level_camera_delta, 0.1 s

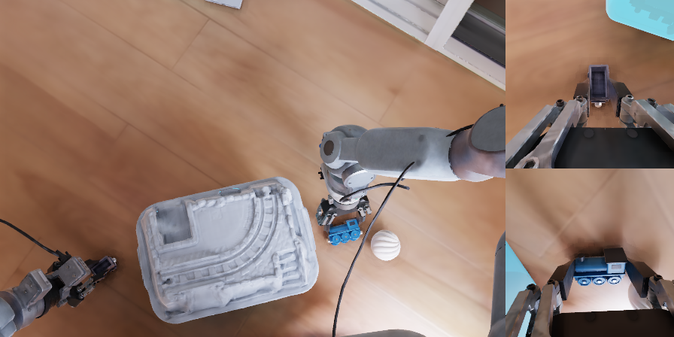R 187 1427 227, 7 95 -30, 97 0 24, 64. L -307 1408 141, 48 79 39, 63 0 -77, 23. Camera 1445, 0 97 24, 100 0 0

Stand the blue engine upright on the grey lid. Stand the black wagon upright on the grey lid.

R502480499506498502484 L503479498500500500485
